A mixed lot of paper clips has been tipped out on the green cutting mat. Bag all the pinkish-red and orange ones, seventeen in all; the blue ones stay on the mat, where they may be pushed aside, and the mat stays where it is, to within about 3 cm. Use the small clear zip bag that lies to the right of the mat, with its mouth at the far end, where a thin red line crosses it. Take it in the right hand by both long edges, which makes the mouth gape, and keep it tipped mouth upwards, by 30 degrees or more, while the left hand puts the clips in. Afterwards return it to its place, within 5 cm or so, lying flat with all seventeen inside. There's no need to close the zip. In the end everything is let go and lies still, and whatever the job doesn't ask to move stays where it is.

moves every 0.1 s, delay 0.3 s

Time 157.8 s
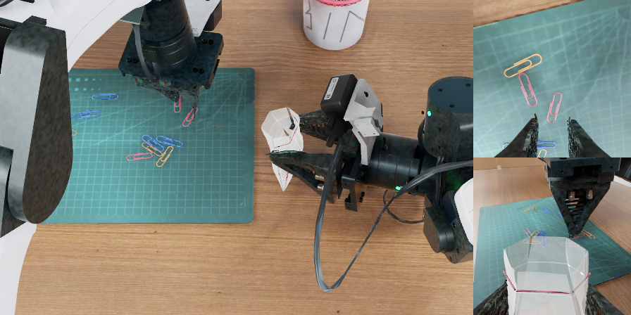C560 R503662346408520533534505594048 L478671367506600503597495478022

L491508492497499504500
L491508492497499504500
L491508492497500504500
L491508492497500504500
L491509492497500504500
L491508492497499504500
L491508492497499504500
L491508492497499504500
L491508492497500504500
L491508492497500504500
L491508492497500504500
L491508492497499504500
L491508492497499504500
L492507493497499504500
L493507494498500503500
L493506494498500503500
L497508491496500501500
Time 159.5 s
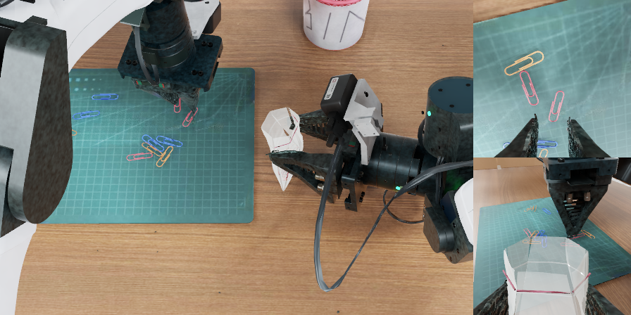C560 R503662346408520533534505594048 L477671367505600502597495478022

L500509490494500500500
L500513489493500500500
L499516491494500500500
L500515494495500500500
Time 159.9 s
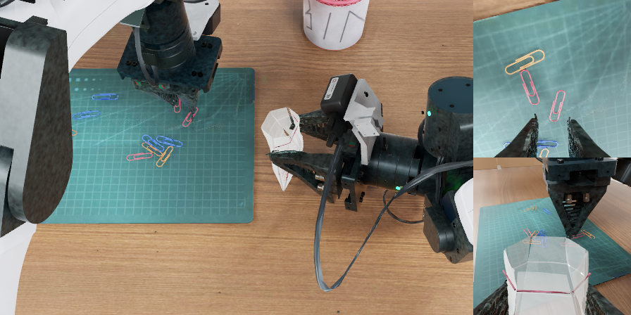C560 R503662346408520533534505594048 L477672366505600501598496478022

L499514494495500501500
L499515494495500501500
L499514494496500501500
L499513494496500501500
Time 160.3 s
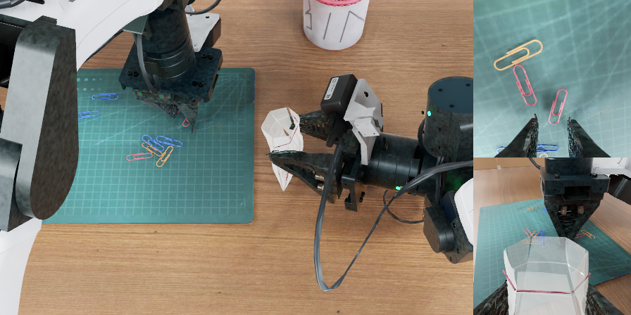C560 R503662346408520533534505594048 L477676364504600496598495478022

L498517493495500501500
L498516493495500501495
L498514494496500501495
L499513494496500501494
L499512494496500501494
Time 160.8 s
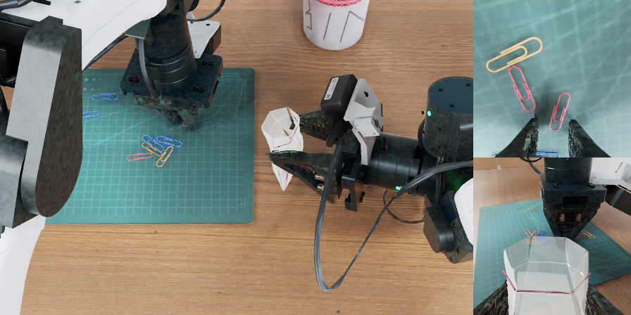C560 R503662346408520533534505594048 L477678364503600494598495479021

L498509495497500501494
L498506496498500501495
L499485501503500500495
L499465507508500499495
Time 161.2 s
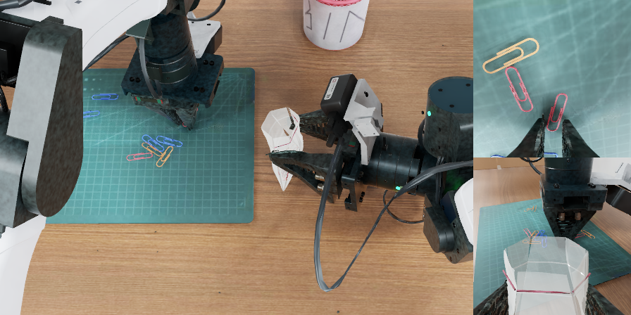C560 R503662346408520533534505594048 L477678364504600494598494479013

L508448500508502494495
L518432493508504489495
L526423487508506485495
L533424483507507482507
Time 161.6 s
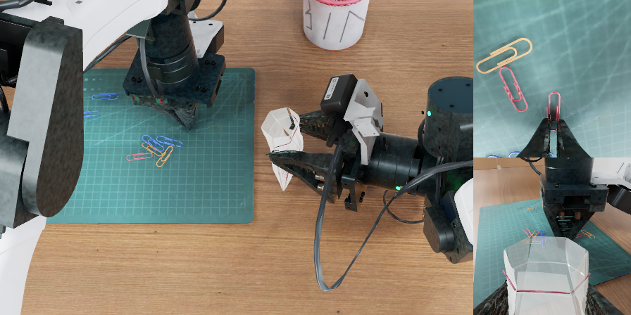C560 R503662346408520533534505594048 L478677364506600494597493478007

L537433479505508481500
L539440477505508481500
L539453476505508482500
L535465476504507484500
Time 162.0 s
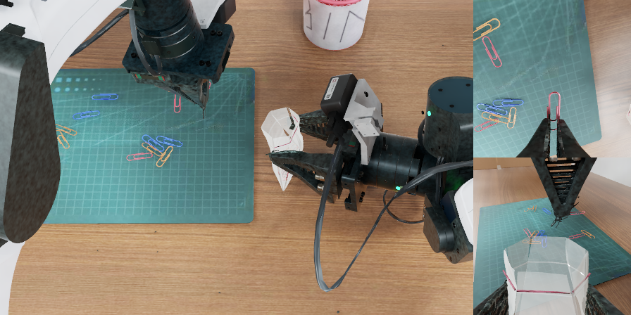C560 R503662346408520533534505594048 L484658359517598497595482475007

L528478476502506486500
L518487481500504490500
L512493484498502495500
L510495487498500497500
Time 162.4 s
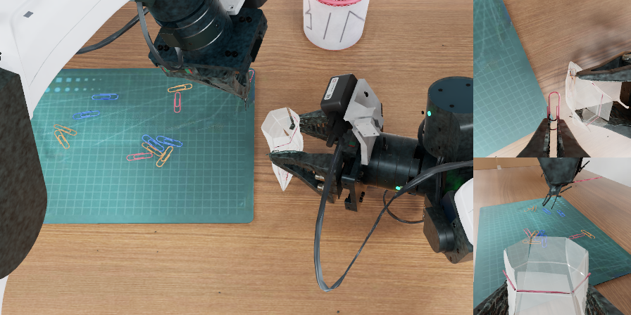C560 R503662346408520533534505594048 L496647353533594499589468466007

L509497488499500499500
L507499489498500499500
L505499490498500500500
L504500491
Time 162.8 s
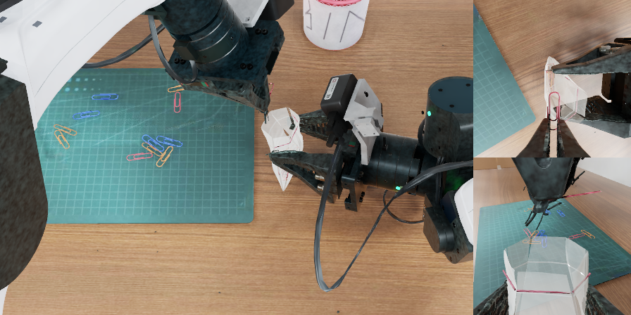C560 R503662346408520533534505594048 L500648349537593496586464465007

L504502491498499501500
L504504491497499501500
L502503493
L500503494
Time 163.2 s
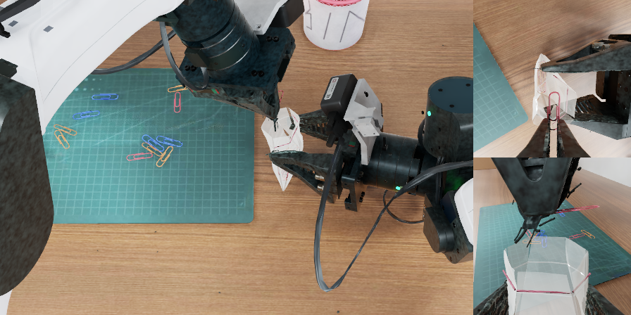C560 R503662346408520533534505594048 L502648347537593494586464465007

L499503495
L498503495
L498503495
L498503495
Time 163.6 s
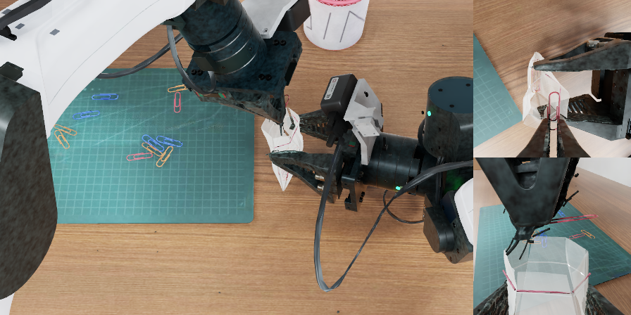C560 R503662346408520533534505594048 L504649346537593494587463466007

L498503495
L498503496
L498502496
L499500498
L499500498
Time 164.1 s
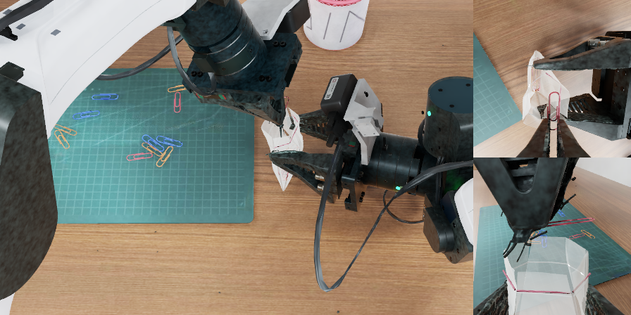C560 R503662346408520533534505594048 L504649346537593493587463467007

hold
hold
hold
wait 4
L500498500
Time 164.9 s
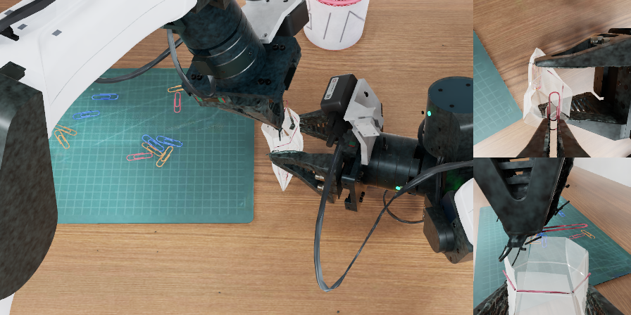C560 R503662346408520533534505594048 L503650345536593492587463467007

L500498500
L500498500
L500498500
L500498500
L500498500
L500498500
L500498500
L500505500499501501500
L500512500498502501500
L500513500498502501500
L499514500498502502500
L499515500497502502514
L500515500497502502507
L500514500498502501500
L500511500
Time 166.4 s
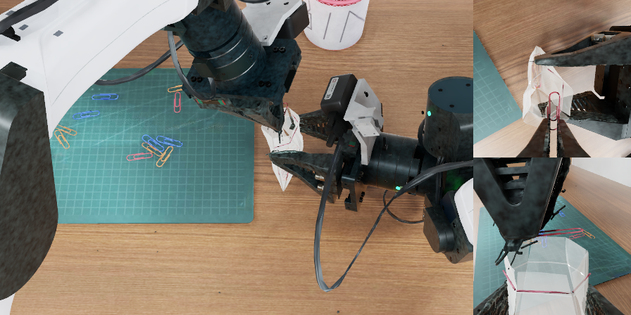C560 R503662346408520533534505594048 L503650345536593492587464467010

L496497502501508503500
L493483505503515506500
L488479518506521507508
L484482532510524506508
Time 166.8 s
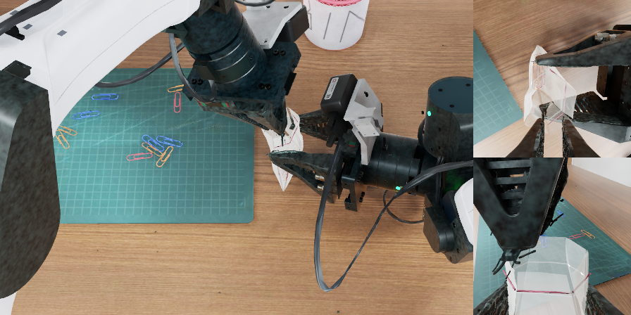C560 R503662346408520533534505594048 L503651344535593490587464467014

L476501538510525506505
L469514541509524506500
L470517535507519506500
L470520532507519506500
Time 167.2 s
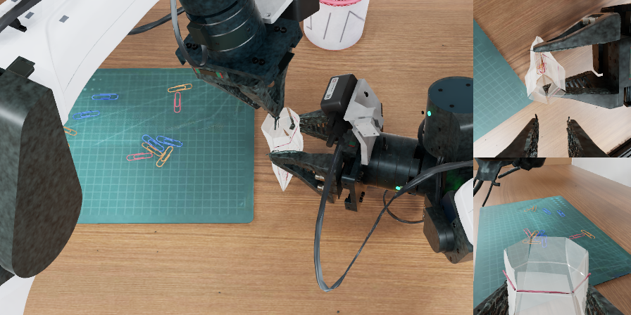C560 R503662346408520533534505594048 L501643346527595487581470450022

L471521532507520506500
L472520529506518505500
L469523530506518506500
L467525530507519506500
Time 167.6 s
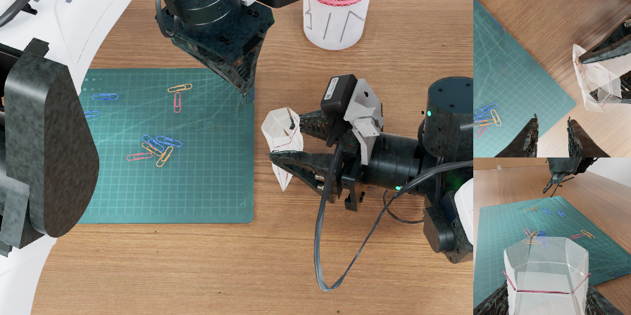C560 R503662346408520533534505594048 L494646355521597489573477436022

L470522527507517505500
L470526528507519506500
L471528530506520507500
L477525524505517506500
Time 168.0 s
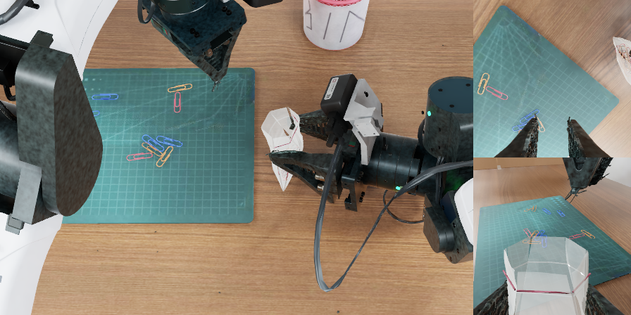C560 R503662346408520533534505594048 L486652363515599492561485422022

L481530518503517507500
L486529515503517507500
L488532513501516507500
L489527509500512505500
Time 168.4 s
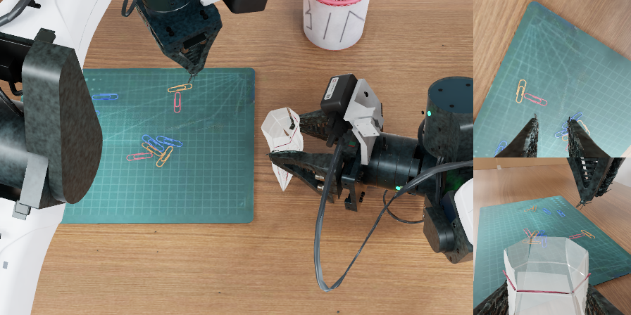C560 R503662346408520533534505594048 L481658369510599496549492413022

L492523508501510504500
L494519508502509503500
L493521503500508504500
L493519502499508504500
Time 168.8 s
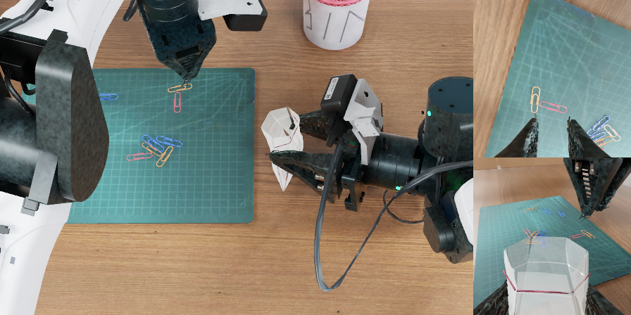C560 R503662346408520533534505594048 L479665373505600499535497406022

L493517502499507504500
L494517503500507503500
L495520503499507503500
L495520500498506503500
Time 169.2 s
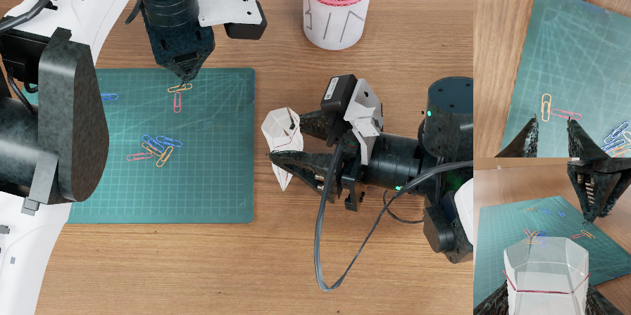C560 R503662346408520533534505594048 L478668374502600501529500404022

L495516500498504503500
L496516499498503502500
L496515499497502502500
L496514498497502502500
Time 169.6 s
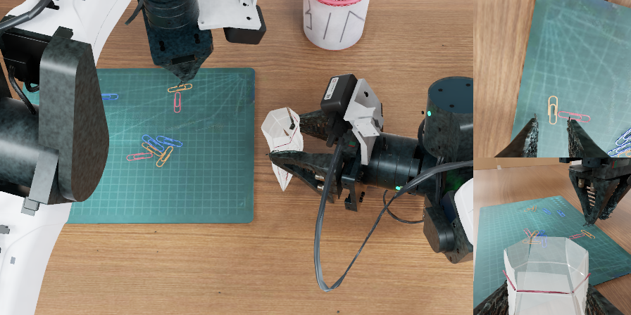C560 R503662346408520533534505594048 L477669375501600502524502403022

L497512499498502502500
L497512500498502502500
L497512499498502501500
L498512499
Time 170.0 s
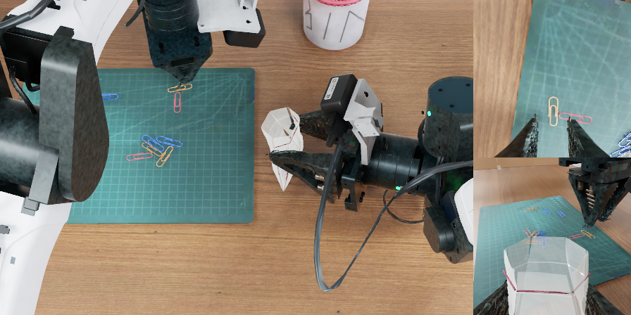C560 R503662346408520533534505594048 L477670375501600502523502403022

L498512499
L498511500
L498510500
L498510500
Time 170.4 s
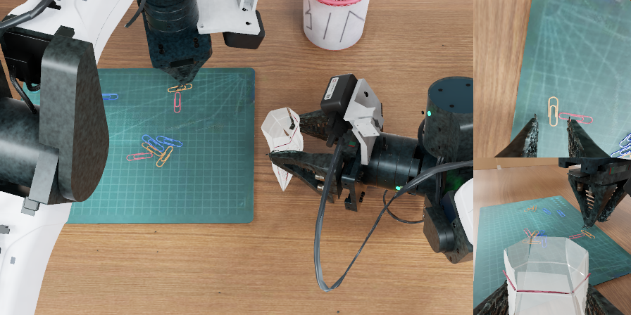C560 R503662346408520533534505594048 L477671375500600502523502403022

L498511500
L498511500
L498511500
L498510500
L498511500
L498510500
L498511500
L498510500
L498510500
L498511500
L498510500
L498511500
L498510500
L495518500498501503500
L492526500497502506500
L492530498496502506500
L493532496495502505500
L495531495494502504500
L496529494494502503500
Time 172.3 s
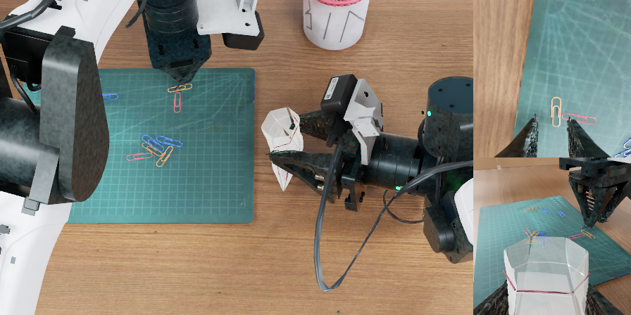C560 R503662346408520533534505594048 L476672376498600503522503403022

L496529494494502503500
L496527494494502503500
L497529493494502503500
L496533492493502503500
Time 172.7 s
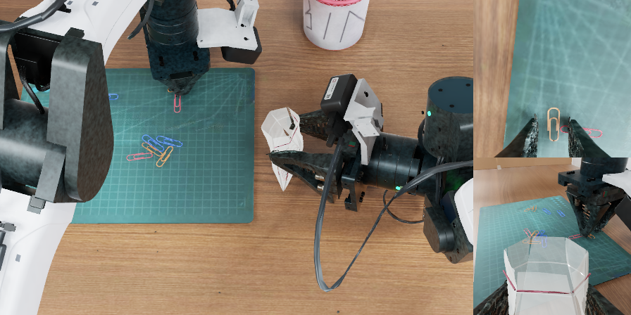C560 R503662346408520533534505594048 L475677375496600500522501403022

L496537490492501503500
L495540489491501503500
L495539490491501503495
L496538490491501503495
L496537491492501503494
L495536493493501502494
L495533494494501502494
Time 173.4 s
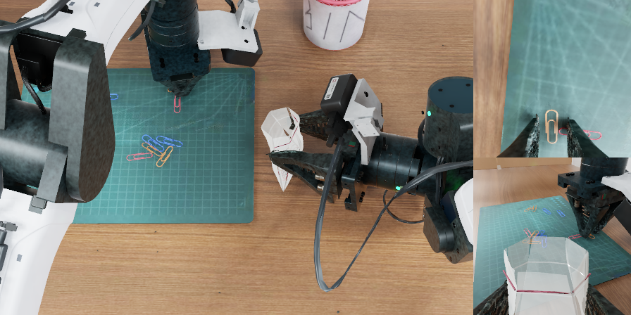C560 R503662346408520533534505594048 L475678374495600499522500402019

L495530495495501502495
L496509501499501501495
L498489506504501499495
L498482507505501499495
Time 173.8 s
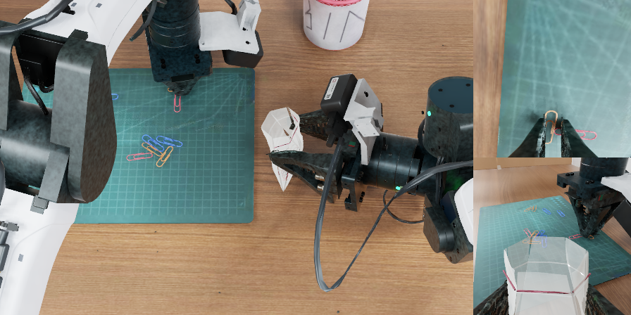C560 R503662346408520533534505594048 L475678374495600499522500402012

L498476508506501499500
L498478507506501499500
L498479506505501499500
L497483505504501499500
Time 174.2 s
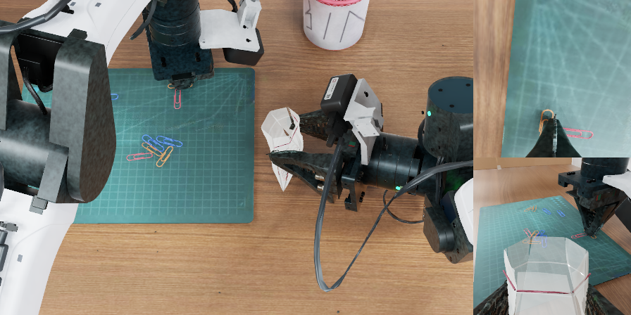C560 R503662346408520533534505594048 L475677375495600500522501402000

L497488504503501500500
L497489504
L497489504
L497489504
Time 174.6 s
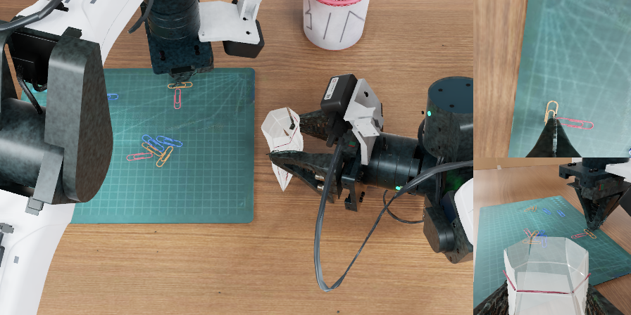C560 R503662346408520533534505594048 L476674375496600503522503402000

L497489504
L497489504
L497489504
L497489504
L497490504
L497490504
L497490504
L498490504
L498489504
L498490503
L498491503
L498491503
L498493503
L498494502
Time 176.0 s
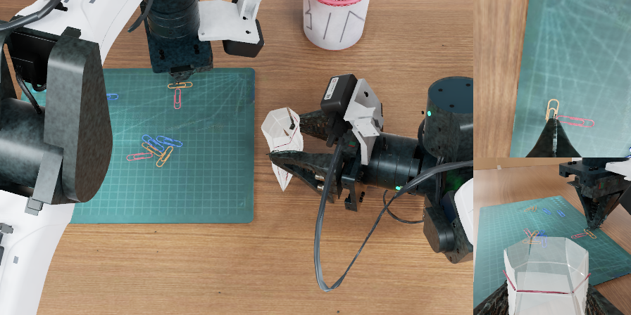C560 R503662346408520533534505594048 L476674376496600503521504402000

L498494503
L498494503
L498494503
L498494503
L497494500501493499522
L496493498501485498522
L496493496501479498513
L497493496501475497500
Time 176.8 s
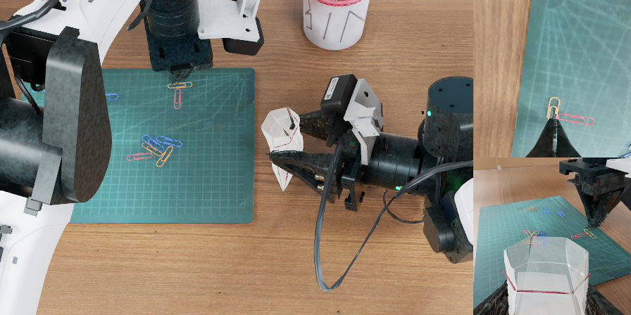C560 R503662346408520533534505594048 L476673376496600504521504402005

L497494495500473497500
L497495495500472497500
L497496495500472497500
L496495495500471496500
